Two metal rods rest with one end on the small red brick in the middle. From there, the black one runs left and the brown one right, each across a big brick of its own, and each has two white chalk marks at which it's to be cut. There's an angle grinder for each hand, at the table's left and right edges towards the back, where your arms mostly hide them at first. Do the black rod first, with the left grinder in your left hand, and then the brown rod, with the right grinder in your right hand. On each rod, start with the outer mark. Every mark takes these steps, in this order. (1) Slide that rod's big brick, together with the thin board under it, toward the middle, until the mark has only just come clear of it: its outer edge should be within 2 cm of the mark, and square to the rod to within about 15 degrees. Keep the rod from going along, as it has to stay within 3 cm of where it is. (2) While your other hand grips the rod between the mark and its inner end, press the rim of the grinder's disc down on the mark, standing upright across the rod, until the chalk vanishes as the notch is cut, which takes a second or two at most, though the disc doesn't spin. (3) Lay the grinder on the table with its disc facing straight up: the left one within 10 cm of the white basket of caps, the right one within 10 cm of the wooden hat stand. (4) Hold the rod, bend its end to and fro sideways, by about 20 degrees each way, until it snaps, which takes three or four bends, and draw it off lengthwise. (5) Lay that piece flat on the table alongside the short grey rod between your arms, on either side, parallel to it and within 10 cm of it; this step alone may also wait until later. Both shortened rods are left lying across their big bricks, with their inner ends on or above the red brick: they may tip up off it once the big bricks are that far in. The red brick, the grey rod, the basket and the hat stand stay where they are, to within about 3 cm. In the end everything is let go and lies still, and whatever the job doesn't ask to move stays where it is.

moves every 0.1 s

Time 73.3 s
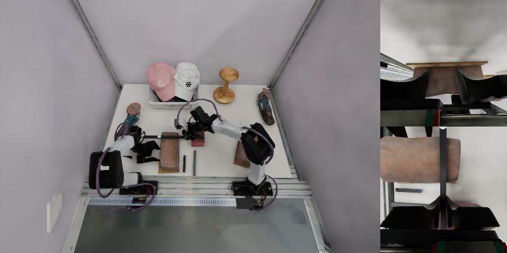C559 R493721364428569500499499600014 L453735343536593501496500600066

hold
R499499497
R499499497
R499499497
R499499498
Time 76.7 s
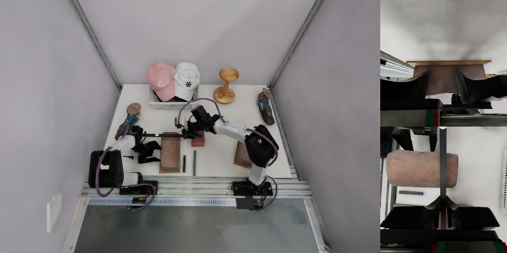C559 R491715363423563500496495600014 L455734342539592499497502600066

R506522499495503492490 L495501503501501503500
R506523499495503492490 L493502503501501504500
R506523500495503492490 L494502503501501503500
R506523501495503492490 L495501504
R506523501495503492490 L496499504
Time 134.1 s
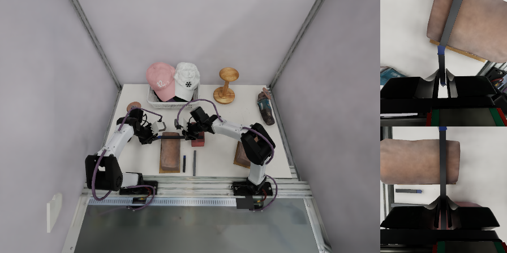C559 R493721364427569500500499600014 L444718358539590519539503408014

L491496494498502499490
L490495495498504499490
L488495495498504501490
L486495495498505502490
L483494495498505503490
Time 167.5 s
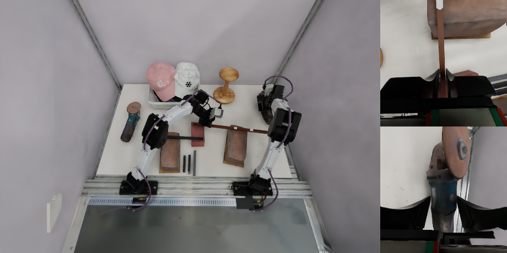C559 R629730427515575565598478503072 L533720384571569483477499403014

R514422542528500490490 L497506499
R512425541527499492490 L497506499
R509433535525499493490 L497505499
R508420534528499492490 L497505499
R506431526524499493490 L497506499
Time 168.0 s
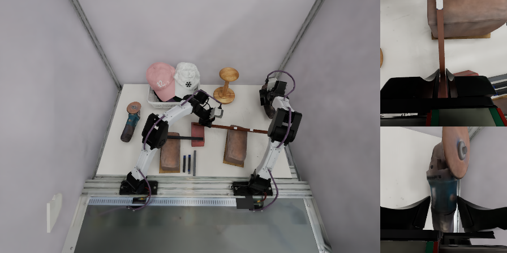C559 R632720434519565574596473499072 L533720384571569483477499403014

R507415527527499491490 L497506499
R506422524525499492490 L497506499
R506429522523499493490 L497506499
R503423511517500500490 L497506499
R501416499511501506490 L497505499
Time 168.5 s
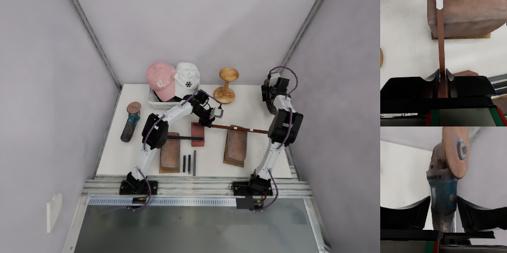C559 R633711437520559578596471497072 L533720384571569483477499403014

R500423498509501507490 L497505499
R496428484505502511490 L497506499
R495438472501503515490 L497506499
R497455471499503514490 L497506499
R497471463495504518490 L497506499
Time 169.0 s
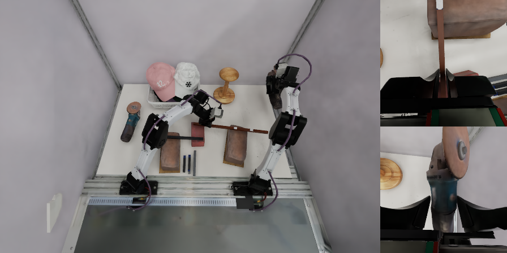C559 R630693432514562577598482496072 L533720384571569483477499403014

R496484457491504520490 L497505499
R492492451489504524490 L497505499
R488494446487504525490 L497506499
R487493456491503521490 L497506499
R483490457492503521490 L497506499
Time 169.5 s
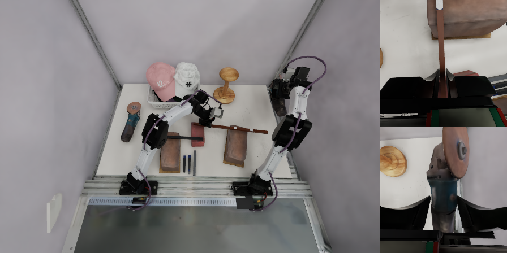C559 R631693417506576565600500491072 L533720384571569483477499403014

R481488461493502521490 L497506499
R479488462494502522490 L497506499
R480490470495501519490 L497506499
R480494470495501518490 L497506499
R480496472494501518490 L497506499
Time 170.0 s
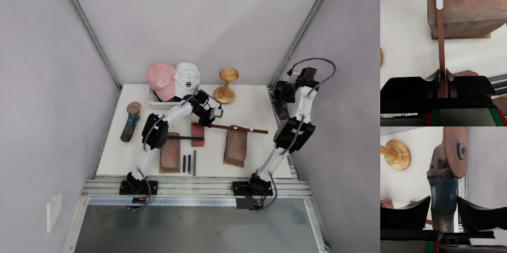C559 R630690408500580560599510487072 L533720384571569483477499403014

R479499473494501519490 L497506499
R479499473494501519490 L497505499
R480500475494501518490 L497506499
R480500475495501518490 L497506499
R479499476495501518490 L497506499
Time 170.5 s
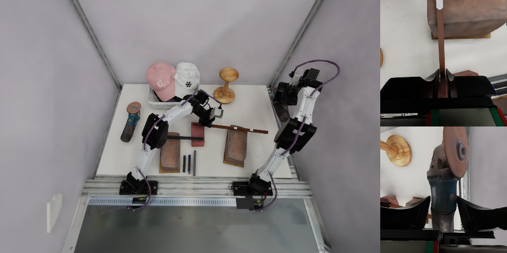C559 R629690404497582557598514485072 L533720384571569483477499403014

R478499476495501518490 L497506499
R477500477495501518490 L497506499
R477501479495500518490 L497506499
R477502482495500517490 L497506499
R478502483496500516490 L497505499
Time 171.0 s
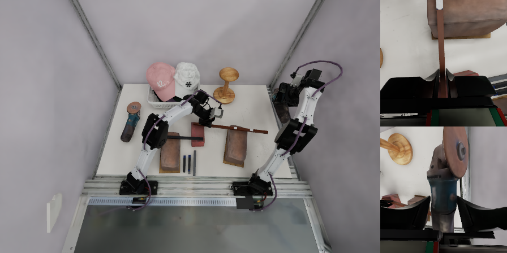C559 R629689401495583556597517484072 L533720384571569483477499403014

R478502485496500516490 L497506499
R479502485496500516490 L497506499
R479503486496500515490 L497505499
R481503488497499513490 L497506499
R483503491498498510490 L497506499
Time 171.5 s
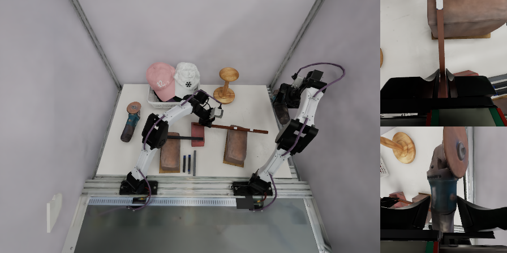C559 R627688399490583554595524481072 L533720384571569483477499403014

R486503495499498508490 L497505499
R489505497498498506490 L497505499
R493508498498498504490 L497505499
R496510499497499503490 L497506499
R499510500 L497505499
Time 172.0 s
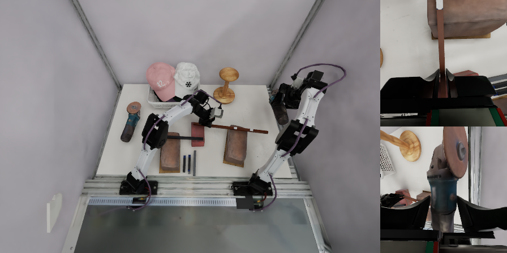C559 R624687397485583554594529482072 L533720384571569483477499403014

R500507501 L497506499
R501506502 L497506499
R501505502 L497506499
R501505502 L497506499
R501505502 L497506499
R501505502 L497505499
R501505502 L497506499
R501505502 L497506499
R501505502 L497506499
R501505502 L497505499
R501504502 L497506499
R501503501 L497506499
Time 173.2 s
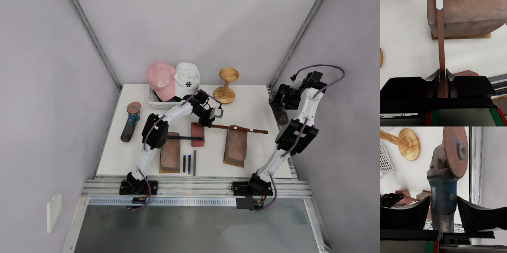C559 R624689397484583553594530482072 L533720384571569483477499403014

L497505499
R500498500 L497506499
R500497500 L497506499
R500497500 L497505499
R500497500 L497505499
R500497500 L497505499
R500497500 L497505499
R501497500 L497505499
R501497500 L497506499
R489495490501501502490 L497505499
R477494481500502505490 L497506499
R466492471500503507490 L497505499
R468487471500503507490 L497505499
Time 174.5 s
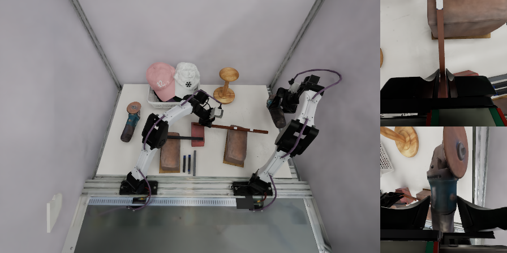C559 R621693393482585550592532479072 L533720384570569483477499403014

R464478470502503507490 L497506499
R461474473504503508490 L497506499
R455479469503503510490 L497506499
R460486473501502510490 L497506499
R459489473500502511490 L497505499
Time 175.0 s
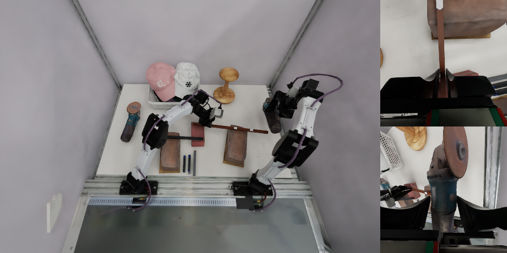C559 R610686383479582553589538477072 L533720384570569483477499403014

R459491473499503512490 L497505499
R456493469499504513490 L497505499
R462493474499503511490 L497505499
R460492473499503512490 L497505499
R459494473499503513490 L497506499
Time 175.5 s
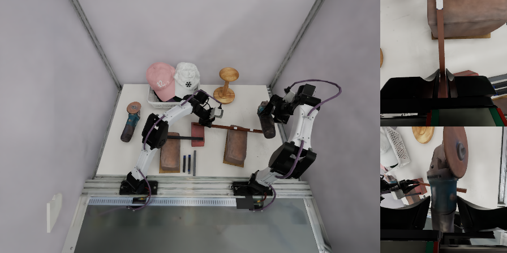C559 R599683374475580554586544473072 L533720384570569483477499403014

R458499470498503514490 L497505499
R458503468497502513490 L497505499
R460503471498502512490 L497506499
R462505472498502511490 L497506499
R464508473498502510490 L497505499
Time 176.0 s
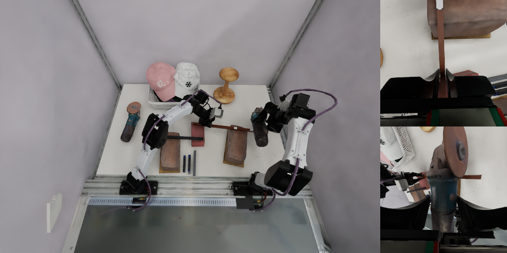C559 R588682362472579555582550471072 L533720384570569483477499403014

R473508483498501509490 L497505499
R477509486498501509490 L497506499
R480510490498501508490 L497505499
R480512489497501508490 L497505499
R482510492497500507490 L497506499
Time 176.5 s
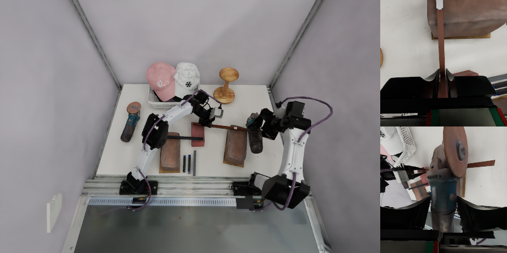C559 R581684355470577556580553470072 L533720384570569483477499403014

R484508494498500507490 L497505499
R487508496498501506490 L497506499
R487510495497501506490 L497505499
R486510496497500506490 L497506499
R488509497497500506490 L497505499
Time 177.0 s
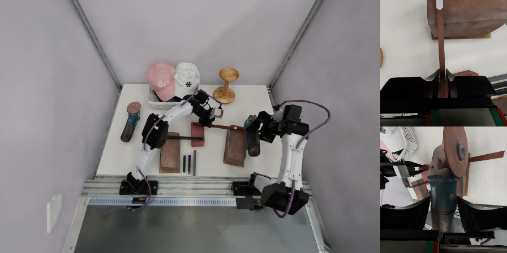C559 R578684352469576556579554470072 L533720384570569483477499403014

R489510497497501506490 L497506499
R490510498497501505490 L497506499
R491510500497501505490 L497505499
R493508502497500505490 L497505499
R495509504497501504490 L497506499
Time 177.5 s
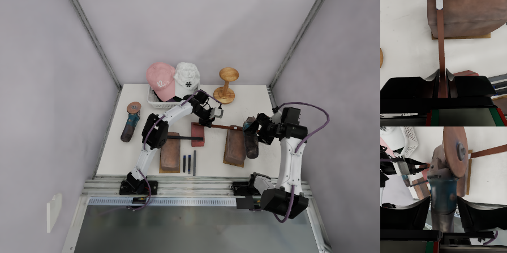C559 R576684350468576557578555470072 L533720384570569483477499403014

R496509505497501504490 L497506499
R496509505497501504490 L497506499
R497509505497500504490 L497505499
R498508505498500503490 L497505499
R498505505 L497505499
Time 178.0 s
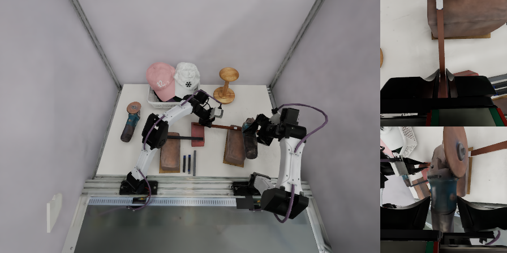C559 R575686350467577555577556468072 L533720384570569483477499403014

R499503506 L497505499
R499501505 L497506499
R499500503 L497506499
L497505499
R498498498 L497505499
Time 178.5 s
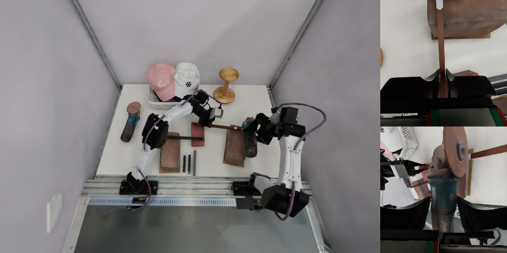C559 R575687352467576555576556468072 L533720384570569483477499403014

R498499498 L497505499
R498499498 L497506499
R499499498 L497506499
R499500498 L497505499
R499500498 L497506499
R500500498 L497505499
R500500498 L497506499
R499507497 L497505499
R499514496 L497505499
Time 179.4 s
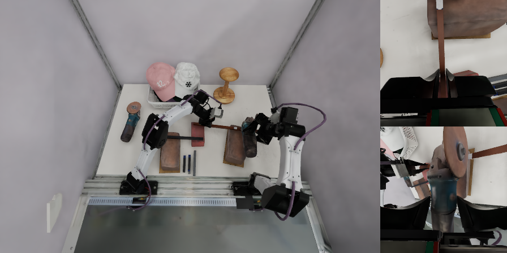C559 R575687351466576555576557468072 L533720384570569483477499403014

R499519496 L497505499
R500519497 L497506499
R501515499501500499490 L497505499
R501512501 L497505499
R501514496497501500490 L497505499
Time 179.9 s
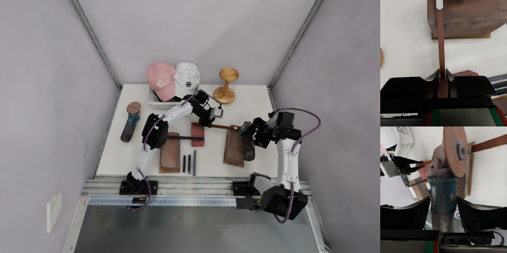C559 R574694350465577554575557468072 L533720384570569483477499403014

R500517490492502501490 L497505499
R500515490491502501490 L497506499
R500515490492502501490 L497506499
R500514490492502501490 L497506499
R500514490492502501490 L497505499
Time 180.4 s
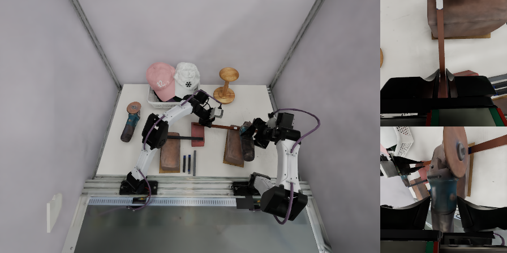C559 R574694350465576554575558468072 L533720384570569483477499403014

R500514490491502500490 L497506499
R501514490491502500490 L497505499
R501513490492502500490 L497505499
R501512490492503500490 L497506499
R502511491492503500490 L497505499
